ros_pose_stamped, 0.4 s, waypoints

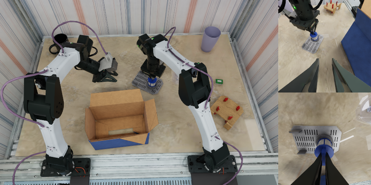R 409 -74 66, 0 -1 -100, -50 -87 1, 8. L 356 101 155, -7 -76 -64, -100 9 0, 29. Camera -169 -2 936, 50 0 -87, -2 -100 -1
right_pose: {position: {x: 0.4086, y: -0.0740, z: 0.0664}, orientation: {x: 0.966, y: -0.258, z: 0.002, w: 0.004}}
right_gripper: {position: 0.0079}
left_pose: {position: {x: 0.3565, y: 0.1009, z: 0.1554}, orientation: {x: 0.611, y: -0.670, z: 0.286, w: 0.310}}
left_gripper: {position: 0.0293}

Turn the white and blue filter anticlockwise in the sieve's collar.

right_pose: {position: {x: 0.4094, y: -0.0734, z: 0.0664}, orientation: {x: 0.966, y: -0.259, z: 0.002, w: 0.007}}
right_gripper: {position: 0.0344}
left_pose: {position: {x: 0.3565, y: 0.1008, z: 0.1554}, orientation: {x: 0.610, y: -0.671, z: 0.286, w: 0.310}}
left_gripper: {position: 0.0297}
